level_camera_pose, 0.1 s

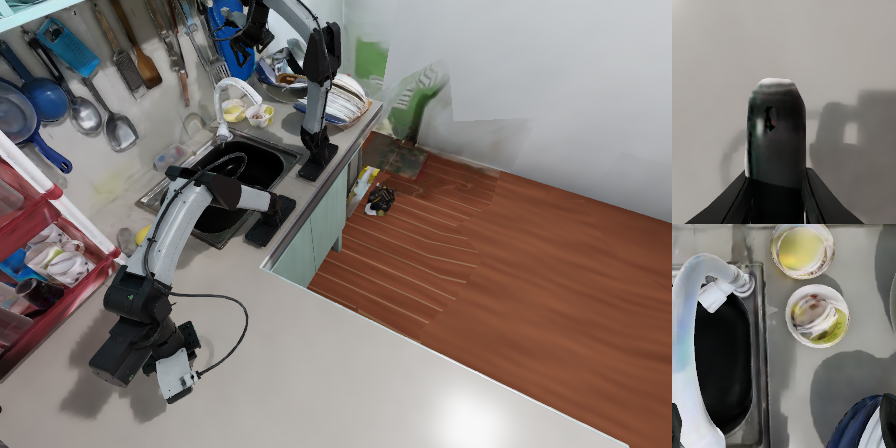R -282 509 1064, -39 90 21, 47 0 88, 98. L -322 720 165, 0 98 -18, -82 -10 -56, 25. Camera 962, 0 80 60, 100 0 0
R430627516461590521547500588098 L419680291500598482418490444025

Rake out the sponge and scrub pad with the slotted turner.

L421681302506599485410499456000
